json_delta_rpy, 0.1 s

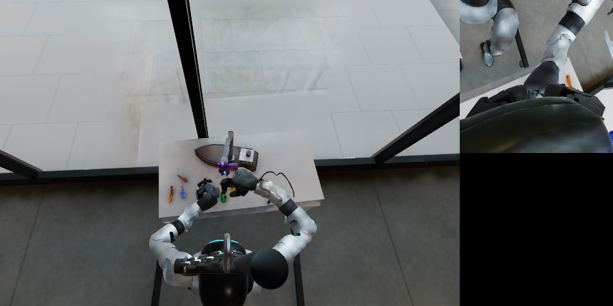R 266 -16 220, -36 58 -73, 32 81 49, 21, tips -29 71 131, -24 94 129, -57 44 58. L 339 83 68, 87 18 -45, 17 -98 -7, 18, tips 22 65 120, 22 86 124, 50 34 46. Camera 26 -8 1100, 42 -2 -91, -2 -100 1

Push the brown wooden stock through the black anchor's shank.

{"right": {"grip": 0.28}, "left": {"position": {"x": 1.0, "y": 0.2, "z": -4.5}, "rotation": {"roll": 0.8, "pitch": -0.2, "yaw": 0.1}, "grip": 0.00}}
